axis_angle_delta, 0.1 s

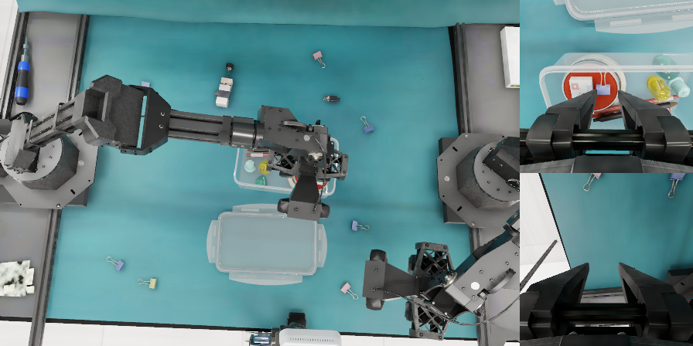R -232 -277 125, 0 -1 -100, 99 -11 0, 37. L -4 -75 58, 1 2 -100, 9 100 2, 27. Camera -237 -1 969, 24 1 -97, 4 -100 0

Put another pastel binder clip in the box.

right gripper: 3.7
left position: 0.5 0.8 3.7; rotation: -0.98 -0.01 0.21 0.5; gripper: 2.7
